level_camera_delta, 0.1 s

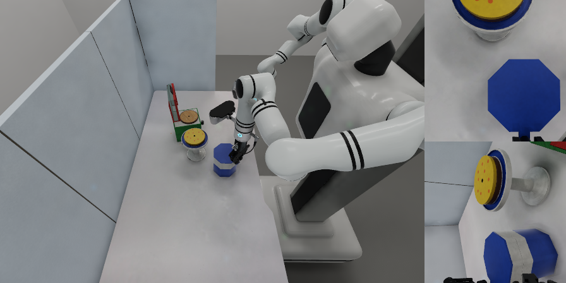R 106 614 537, -45 47 -76, 23 88 41, 0. L 99 603 409, 0 100 0, 72 0 69, 22. Camera 730, 0 77 64, 100 0 0

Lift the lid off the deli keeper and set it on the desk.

R500500500 L500500500500500500484
